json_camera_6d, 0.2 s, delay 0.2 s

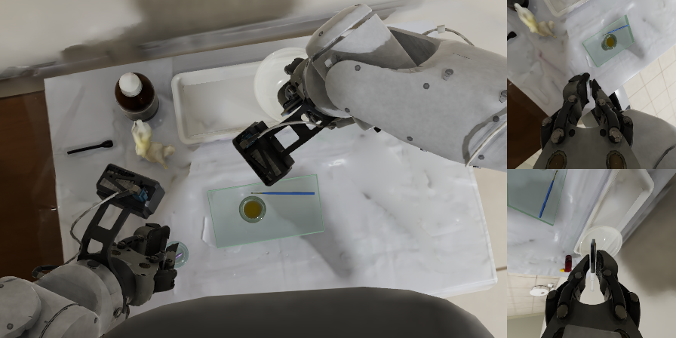R 63 -87 922, -17 5 98, -63 -77 -8, 11. L -105 100 889, 40 -21 89, 89 32 -32, 3. Camera 997, 0 -21 -98
{"right": {"position": [0.063, -0.087, 0.922], "rotation": [-0.757, 0.633, -0.163, -0.630, -0.773, -0.076], "gripper": 0.011}, "left": {"position": [-0.105, 0.100, 0.889], "rotation": [0.216, -0.926, -0.310, 0.892, 0.316, -0.322], "gripper": 0.003}}

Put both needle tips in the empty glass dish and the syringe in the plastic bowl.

{"right": {"position": [0.054, -0.119, 0.932], "rotation": [-0.675, 0.737, 0.041, -0.737, -0.676, -0.004], "gripper": 0.000}, "left": {"position": [-0.115, 0.117, 0.921], "rotation": [0.293, -0.902, -0.318, 0.913, 0.362, -0.187], "gripper": 0.000}}
